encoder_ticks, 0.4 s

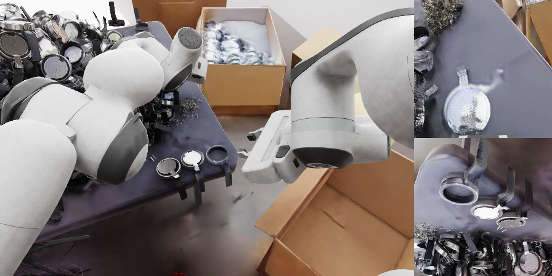R joints -52 -9 69 -153 111 135 84, 421 -116 185, 37 73 -57, -89 46 0, 44. L joints -28 69 21 -59 12 146 17, 818 109 69, 47 27 -84, 0 -95 -31, 0. Camera 32 -32 696, 62 2 -78, 2 -100 -1
1457,1948,2831,303,3307,3581,2999,44,1726,2834,2288,1378,2181,3711,2239,0

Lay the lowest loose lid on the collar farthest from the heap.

1457,1948,2831,303,3307,3581,2999,45,1760,2946,2316,1528,2212,3711,2279,0
